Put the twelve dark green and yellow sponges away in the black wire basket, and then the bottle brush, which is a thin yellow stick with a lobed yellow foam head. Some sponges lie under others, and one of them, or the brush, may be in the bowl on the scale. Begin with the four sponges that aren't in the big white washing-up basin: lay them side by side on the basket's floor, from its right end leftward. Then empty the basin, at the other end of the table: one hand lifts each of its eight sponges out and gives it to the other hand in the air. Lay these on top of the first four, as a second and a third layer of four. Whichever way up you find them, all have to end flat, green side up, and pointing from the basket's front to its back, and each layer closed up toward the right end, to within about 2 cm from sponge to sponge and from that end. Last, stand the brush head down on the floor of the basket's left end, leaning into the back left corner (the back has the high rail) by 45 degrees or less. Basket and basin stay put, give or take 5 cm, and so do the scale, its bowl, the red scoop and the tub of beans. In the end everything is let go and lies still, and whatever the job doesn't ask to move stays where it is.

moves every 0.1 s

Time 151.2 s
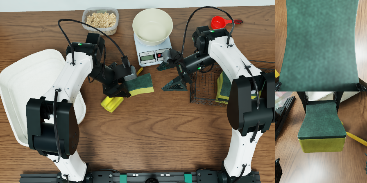C570 R510684332413543475485526595090 L484691325562577487515472405050

R465509492497501498500
R461514484493502498500
R474508484491503497495
R489499487491504497495
R499493493495504498494
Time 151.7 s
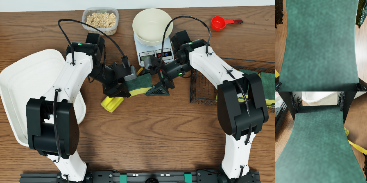C570 R497690329414543472484529594085 L484691325562577487515472405050

R503492496498504499494
R504493496499503499494
R504493497500502499494
R504493497501502500494
R504493497501502500494
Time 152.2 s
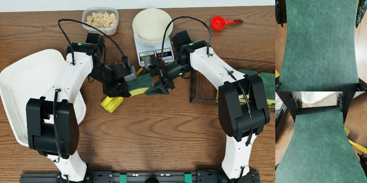C570 R497689328414543473486530594074 L484691325562577487515472405050

R503494498501501500494
R502497499500501499494
R502501500500500499494
R502501500500500499494
R502501500500500499494
